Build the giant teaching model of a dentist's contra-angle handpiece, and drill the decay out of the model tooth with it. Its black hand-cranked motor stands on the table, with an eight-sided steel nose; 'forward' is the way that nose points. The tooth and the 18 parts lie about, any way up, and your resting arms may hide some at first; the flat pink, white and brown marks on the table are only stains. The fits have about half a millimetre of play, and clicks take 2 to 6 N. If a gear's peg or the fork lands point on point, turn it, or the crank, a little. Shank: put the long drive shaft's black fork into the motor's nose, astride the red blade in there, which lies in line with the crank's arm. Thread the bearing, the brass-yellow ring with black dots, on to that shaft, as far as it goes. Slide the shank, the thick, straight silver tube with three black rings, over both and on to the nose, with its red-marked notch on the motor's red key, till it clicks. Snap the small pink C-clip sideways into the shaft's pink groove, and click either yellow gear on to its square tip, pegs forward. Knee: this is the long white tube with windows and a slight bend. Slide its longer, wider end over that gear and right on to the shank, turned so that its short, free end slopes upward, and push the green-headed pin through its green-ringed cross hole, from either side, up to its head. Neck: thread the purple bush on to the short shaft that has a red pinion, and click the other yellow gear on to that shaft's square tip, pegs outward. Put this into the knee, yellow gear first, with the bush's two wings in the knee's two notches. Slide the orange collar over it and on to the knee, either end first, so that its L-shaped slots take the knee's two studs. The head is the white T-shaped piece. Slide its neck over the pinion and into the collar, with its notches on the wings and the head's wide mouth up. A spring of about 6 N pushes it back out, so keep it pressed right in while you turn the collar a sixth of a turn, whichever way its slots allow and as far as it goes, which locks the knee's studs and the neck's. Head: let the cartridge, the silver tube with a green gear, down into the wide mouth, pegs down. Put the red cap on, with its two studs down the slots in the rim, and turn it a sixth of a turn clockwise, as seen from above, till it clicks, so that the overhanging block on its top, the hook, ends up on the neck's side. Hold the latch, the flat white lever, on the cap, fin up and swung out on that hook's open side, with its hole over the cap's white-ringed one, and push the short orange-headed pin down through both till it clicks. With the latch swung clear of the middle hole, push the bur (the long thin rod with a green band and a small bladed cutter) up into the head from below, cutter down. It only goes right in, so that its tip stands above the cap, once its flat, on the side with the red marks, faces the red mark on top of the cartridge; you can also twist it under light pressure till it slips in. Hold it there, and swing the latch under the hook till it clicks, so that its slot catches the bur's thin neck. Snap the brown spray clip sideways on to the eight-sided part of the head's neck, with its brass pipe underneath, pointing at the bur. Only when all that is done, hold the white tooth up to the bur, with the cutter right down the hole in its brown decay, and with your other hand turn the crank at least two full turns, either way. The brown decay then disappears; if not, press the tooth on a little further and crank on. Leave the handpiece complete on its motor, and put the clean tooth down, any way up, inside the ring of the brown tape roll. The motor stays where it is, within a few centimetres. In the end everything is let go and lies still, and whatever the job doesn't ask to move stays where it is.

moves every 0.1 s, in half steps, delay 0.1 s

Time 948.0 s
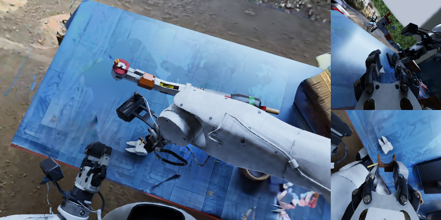C572 R488678290461592502571528565041e572590249 L460675285540488591564432463030e368641228

R437462520487562535490
R435470518487562535490 Le500506484
R437482514485560535490 Le498508480
R437488514486560537490e523590502
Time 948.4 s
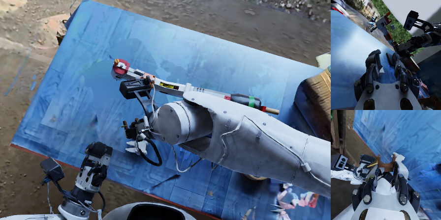C572 R475671295444581516582552525041e577599249 L460675286540488591564432463030e368641227

R445502511486560537490e518606499
R448510508484560538490
R465516502485546527490
R479516498489530520490
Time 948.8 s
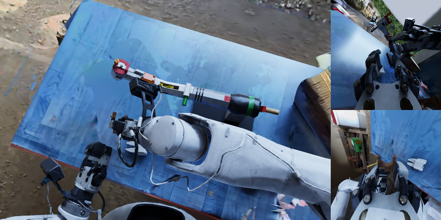C572 R466673298437569534570570487041e580615248 L460675286539488591564432464030e367642226

R492508500496514509490
R498502499499504504490 Le499504490
R501496502 Le499504490
R501498504
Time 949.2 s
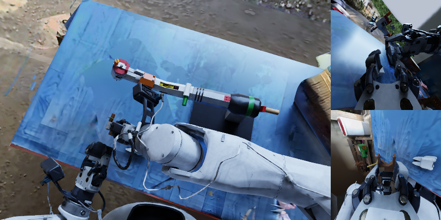C572 R465674297436567536566573482041e580620248 L460675286540488591564432463030e367642225

hold
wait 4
L504498507500500500492
L506496515500500500492
L512492528500500500495
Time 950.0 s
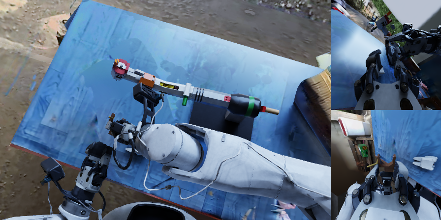C572 R465674298436567537566573482041e580621248 L461675287540488591563432463024e368642225

L516492535
L514490535
L511492532
L508494523e506510498
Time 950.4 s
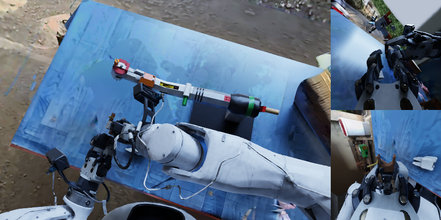C572 R465674298436567537566573482041e580621248 L464674293540488591563432463023e369644227

L506496515e505510495
L500500508
hold
L500500500500500500477
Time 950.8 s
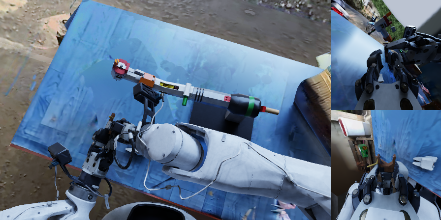C572 R465674298436567537566573482041e580621248 L465674295540488591563432463023e370645226

L500500500500500500477
L500500500500500500488
L500500500500500500495
L500500500500500500495
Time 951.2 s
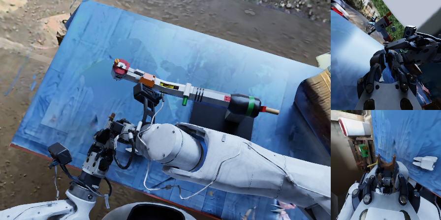C572 R465674298436567537566573482041e580621248 L465674295540488591563432463006e370645226

L500500500500500500495
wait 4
R500500500500500500514
R500500500500500500514
R500500500500500500512
hold
hold
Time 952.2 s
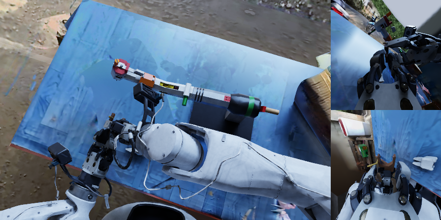C572 R465674298436567537566573482053e580621247 L465674295540488591563432463006e370645226

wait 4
R505494496
R512486492
R528468482
R543454475
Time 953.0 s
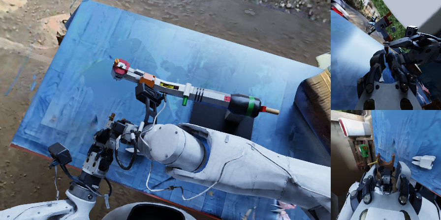C572 R468671296436567537566573481053e584619244 L465674295540488591563432463007e370645226

R565444482508498512540
R582442487515496525540
R599452499525496537540
R605458504532496547536
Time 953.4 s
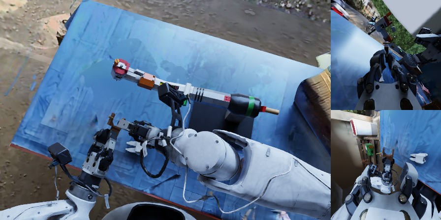C572 R482658295424549542552585494096e599618231 L465674295540488591563432463006e370645226

R611470504531496550524
R609474503530496548511
R587484507520498534500
R566494506510500522500
